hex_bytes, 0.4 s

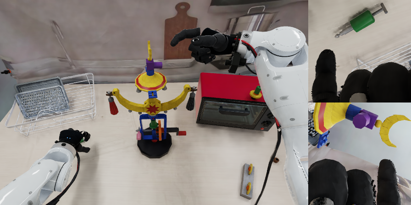R 72 227 413, -79 -30 -54, 62 -35 -71, 52, tips -23 -121 197, -14 -193 196, -4 -127 90, 6 -125 86, 10 -127 69. L -313 640 369, 18 97 15, -35 -8 93, 31, tips -29 138 190, -22 173 183, -11 134 94, -1 132 80, 10 126 67. Camera 697, -2 72 69, 100 3 0

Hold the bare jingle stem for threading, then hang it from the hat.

80080080080080080066F80080080080080080080080080080080080080080080087783488383A7EF7D5A12800800800800800800800800800800800800800800800
